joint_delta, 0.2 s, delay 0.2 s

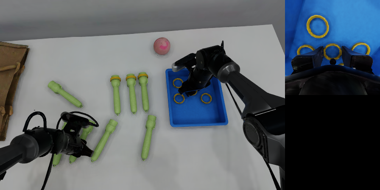R joints 6 148 -113 1 62 -15, 476 -199 15, 0 0 -100, -44 90 0, 39. L joints -15 118 -49 -2 21 14, 304 217 15, 10 -5 -99, 45 89 0, 22. Camera 166 18 747, 38 -4 -92, -8 -100 0

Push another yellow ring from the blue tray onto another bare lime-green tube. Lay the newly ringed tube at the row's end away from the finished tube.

R501483508502495496461 L497474498505528487478
